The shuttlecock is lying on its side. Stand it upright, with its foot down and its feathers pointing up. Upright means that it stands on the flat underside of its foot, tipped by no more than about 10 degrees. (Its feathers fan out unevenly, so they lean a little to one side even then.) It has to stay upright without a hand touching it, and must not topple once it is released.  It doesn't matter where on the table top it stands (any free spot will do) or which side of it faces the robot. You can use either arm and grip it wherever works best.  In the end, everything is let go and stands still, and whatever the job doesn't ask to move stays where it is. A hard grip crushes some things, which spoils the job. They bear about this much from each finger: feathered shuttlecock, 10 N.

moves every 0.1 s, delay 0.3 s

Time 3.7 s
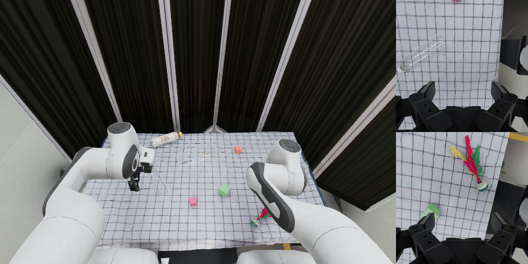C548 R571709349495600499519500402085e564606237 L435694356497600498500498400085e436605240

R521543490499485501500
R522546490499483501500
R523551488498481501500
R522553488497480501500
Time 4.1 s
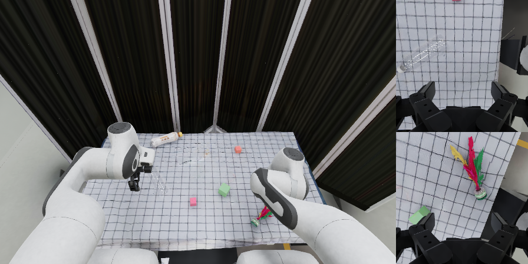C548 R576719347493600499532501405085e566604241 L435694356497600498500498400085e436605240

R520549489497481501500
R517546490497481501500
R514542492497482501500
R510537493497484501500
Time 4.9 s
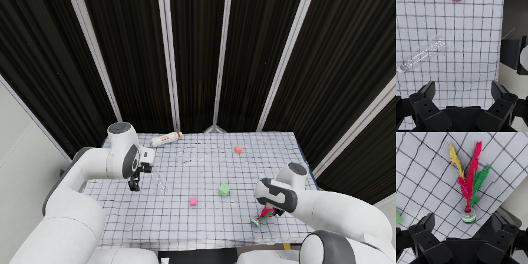C548 R585741343490599493560501420085e571599261 L435694356497600498500498400085e436605240

R504516500499492501500
R504516500499493501500
R504516500499493501500
R504516501499494501500
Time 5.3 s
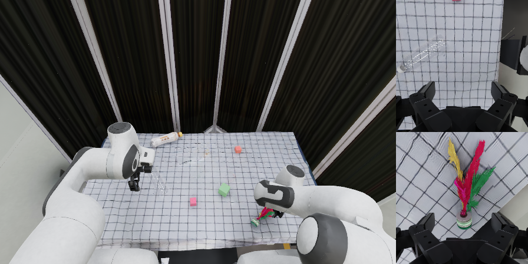C548 R586745342491599492566500425085e571598268 L435694356497600498500498400085e436605240

R503515501499494501500
R503512501499496501500
R502509502499497501500
R502507502
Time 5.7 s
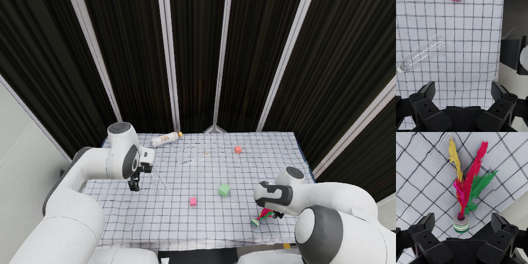C548 R587748341491599491570500429085e572598272 L435694356497600498500498400085e436605240

R501505502
R501505502
R501505501
R501505501
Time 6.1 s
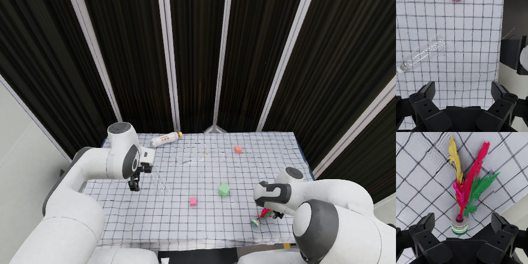C548 R587749341491599490571500430085e572598274 L435694356497600498500498400085e436605240

R501504501
R501503501
hold
hold
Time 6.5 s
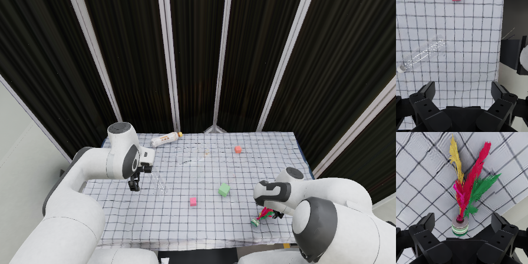C548 R587750342490599490572500431085e572598276 L435694356497600498500498400085e436605240

hold
R499498499
R499498499
R499498499
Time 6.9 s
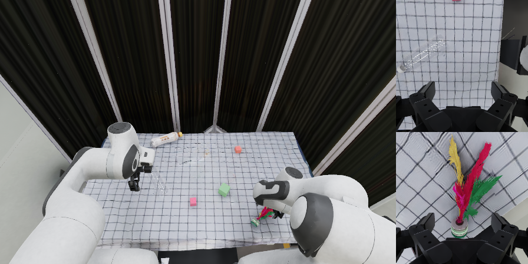C548 R588751342491599490572500431085e572599277 L435694356497600498500498400085e436605240

R499498499
R499498499
R499498499
R497509499
R495519499
R494529498
R494539496
R498539494497500497500
R502536494496499496500
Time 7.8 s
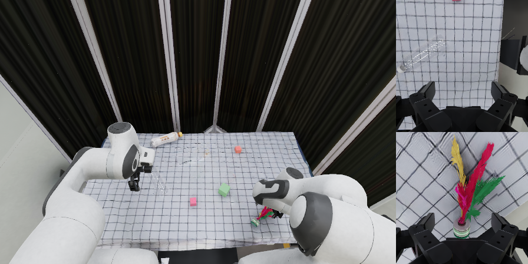C548 R586752343488599492571503430085e571599281 L435694356497600498500498400085e436605240

R504527495496499496500
R503520499497499497500
R502513503498499498500
R501509504
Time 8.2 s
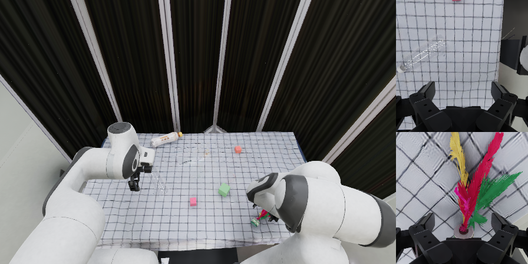C548 R585762341489599491571502429085e568601293 L435694356497600498500498400085e436605240

R500507503499499499460
R500505502499499499460
R500505501499499499460
R501505501499499499460
